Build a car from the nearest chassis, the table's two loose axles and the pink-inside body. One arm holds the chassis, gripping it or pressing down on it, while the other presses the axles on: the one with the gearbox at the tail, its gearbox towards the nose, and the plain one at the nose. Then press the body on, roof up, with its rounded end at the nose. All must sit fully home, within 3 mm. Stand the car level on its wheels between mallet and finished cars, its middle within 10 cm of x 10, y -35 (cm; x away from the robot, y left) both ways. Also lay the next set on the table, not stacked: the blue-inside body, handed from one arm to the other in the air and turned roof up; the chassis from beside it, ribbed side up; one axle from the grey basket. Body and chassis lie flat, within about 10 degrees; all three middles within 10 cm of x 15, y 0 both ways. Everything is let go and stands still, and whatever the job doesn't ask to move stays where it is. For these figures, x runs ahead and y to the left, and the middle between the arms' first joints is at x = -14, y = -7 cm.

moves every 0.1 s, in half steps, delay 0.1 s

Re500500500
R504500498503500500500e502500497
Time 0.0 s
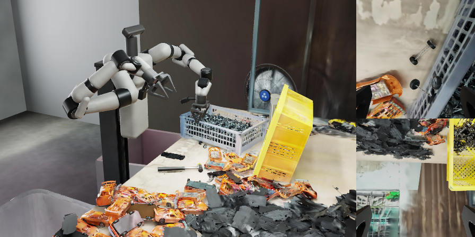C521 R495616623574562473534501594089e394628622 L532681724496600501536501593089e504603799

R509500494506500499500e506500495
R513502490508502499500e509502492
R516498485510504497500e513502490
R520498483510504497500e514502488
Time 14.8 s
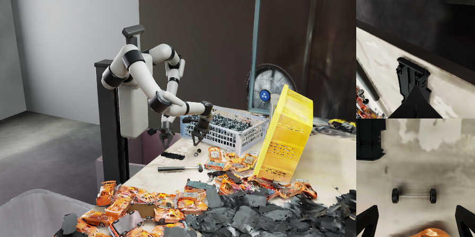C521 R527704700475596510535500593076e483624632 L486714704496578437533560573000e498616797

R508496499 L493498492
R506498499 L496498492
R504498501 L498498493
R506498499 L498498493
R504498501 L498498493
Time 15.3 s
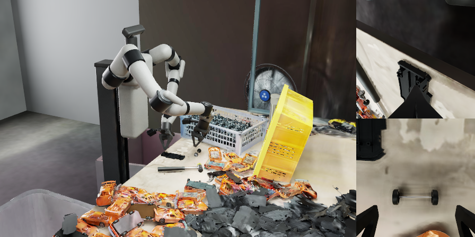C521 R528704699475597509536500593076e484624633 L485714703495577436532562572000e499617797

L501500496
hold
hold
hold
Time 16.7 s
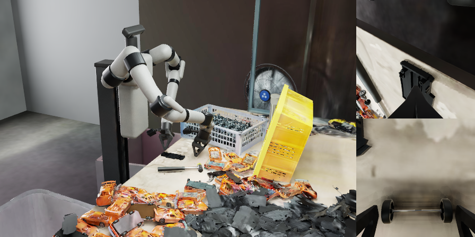C521 R529718698477597509537500593076e484630637 L485714702494576436532562571000e499618797

R499500502502498501472
R497500500502500501485
R497502500502500501490
R497502500502500501490
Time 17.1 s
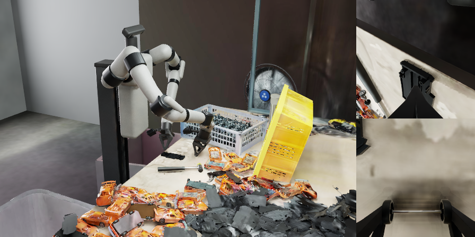C521 R529718699477597509537500593059e484630637 L485714702494576436532562571000e499618797

R497500500500500500490
hold
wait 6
R499478502 L523490492
R499458502 L546482485
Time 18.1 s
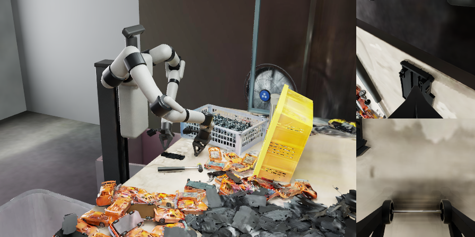C521 R529717699477597510537499593059e484630636 L485714702494577436532562572000e499618797

R474442491500500503490 L552494481501500496500
R448440476500502507490 L542512484
R412462461499502512490 L515524494
R396480452499504512490 L504526501
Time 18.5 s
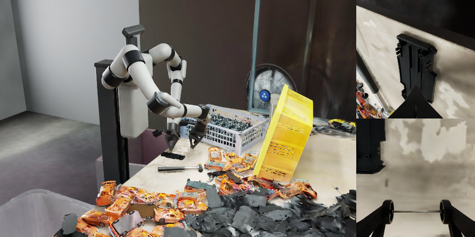C521 R521706699475596513537497593059e480624629 L494715700495577436533562572000e501618795

R404510458500504510490 L496520502
R424530468501506508490 L499518502
R463540482 L502514504
R485542496 L502510507
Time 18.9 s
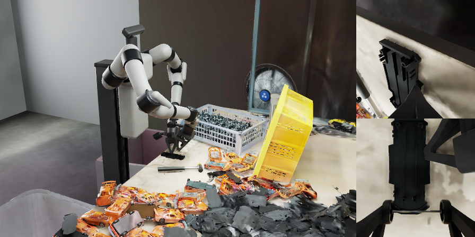C521 R505708691469594514540500591059e471621620 L494719700494577436532562572000e501621794

R499528502 L501508508
R498510503 L501508508
L501508506
L500508507
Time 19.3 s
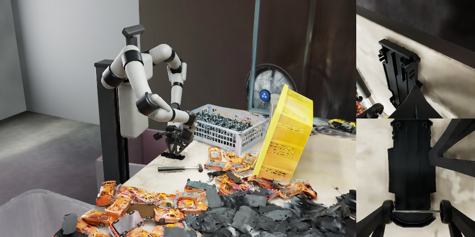C521 R504712691469594514541500591059e471623621 L494719700494576435532563571000e501622794

L500506507
L500506507
L501506506
L500506507
L500506507
L501506506
R500506493 L500506507
R501512486 L500506507
R502516487 L500508507
R502516494 L500506507
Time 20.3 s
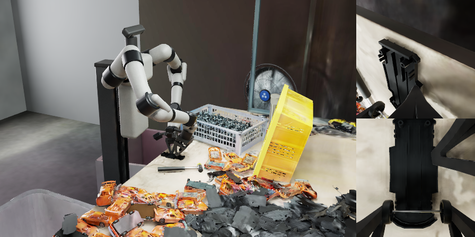C521 R504714690469594514540500592059e471624621 L494719700494576435532563571000e501622794

R501510498 L501506506
L500506507
L500506507
L501506506
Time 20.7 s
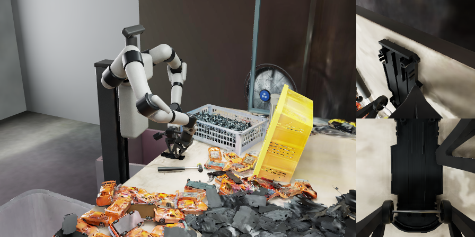C521 R503715690468594514540500592059e471625621 L494719700494576435532563571000e501622794

L500508507
L500508507
L500506507
L500506507
R504504498 L500508507
R504508498 L500508507
R503512500 L500506507
R502512501 L500506507
R503510500 L501506506
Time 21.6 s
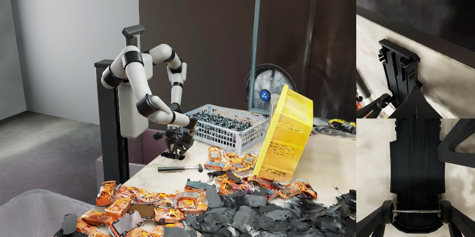C521 R504717689468594514540500592059e471625622 L494719700494576435532563571000e501622794

R506512495 L500508507
R506510495 L500508507
R504508495 L500508507
R504508495 L500506507
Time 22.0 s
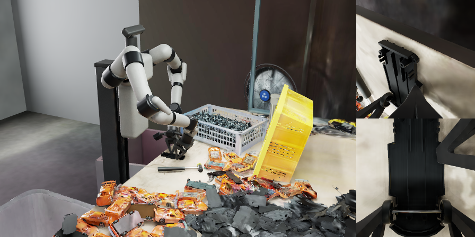C521 R504718690468594514539500592059e471626622 L494719700494576435532563571000e501622794

R505508494 L500506507
R505508494 L500506507
R504508495 L500506507
R504508495 L500506507
R505508494 L500506507
R504508495 L500506507
R504506495 L500506507
R501496496 L500506507
R500486497 L500506507
R500472497 L500506507
R500460500 L500506507
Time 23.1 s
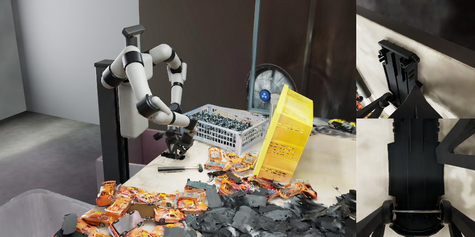C521 R504717690468594515540499592059e471626622 L494719700494576435532563571000e501622794

R500474497 L500506507
R498492493 L500506507
R496498495 L500506507
R498498496 L501506506
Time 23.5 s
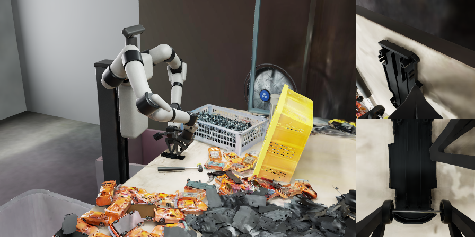C521 R505712690470594515540498592059e471623621 L494719700494576435532563571000e501622794

R497498498 L501506506
R495500496 L500506507
R497500498 L500506507
R497498500 L501506506
